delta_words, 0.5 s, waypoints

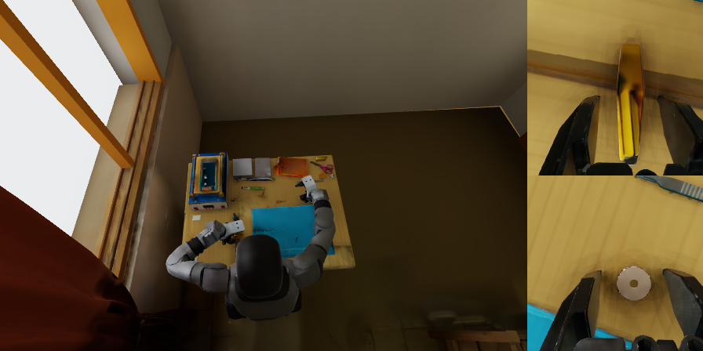R 200 1157 547, -19 88 43, 92 0 40, 46. L -128 1157 351, 37 93 8, 24 -1 -97, 41. Camera 1169, 0 87 49, 100 0 0

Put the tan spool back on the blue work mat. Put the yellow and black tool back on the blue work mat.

R right 2 near 2 ccw 1 tipright 1 close 1 L right 0 cw 1 close 1
